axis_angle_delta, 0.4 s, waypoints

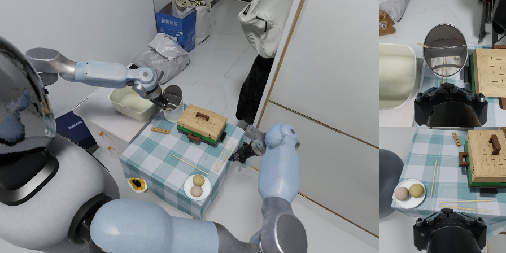R 511 -259 113, -4 50 -87, 100 8 0, 1. L 598 145 132, 35 4 -93, 8 -100 -1, 3. Camera -26 -387 1001, 53 33 -78, 52 -86 0

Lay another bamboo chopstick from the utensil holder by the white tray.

right position: 0.0 0.0 0.0; gripper: 0.1
left position: -10.8 -1.9 9.5; rotation: -0.32 -0.31 -0.89 13.6; gripper: 0.0
